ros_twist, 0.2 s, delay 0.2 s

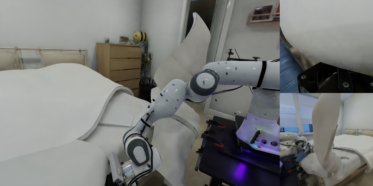R 567 581 -33, 57 73 -36, 79 -61 1, 0. Camera 200 809 561, 49 -81 -32, -85 -53 6

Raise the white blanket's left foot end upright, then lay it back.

twist: {linear: {x: -0.001, y: -0.003, z: -0.011}, angular: {x: -0.01, y: 0.01, z: 0.00}}
gripper: {position: 0.000}
